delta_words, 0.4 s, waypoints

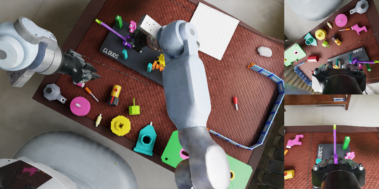R -51 1046 358, -50 82 28, 48 -1 88, 11. L -130 860 190, 43 90 1, -48 22 85, 21. Camera 1118, 0 99 15, 100 0 0

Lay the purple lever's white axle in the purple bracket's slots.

R right 4 down 10 near 3 tipaway 0 close 11 L right 0 open 1
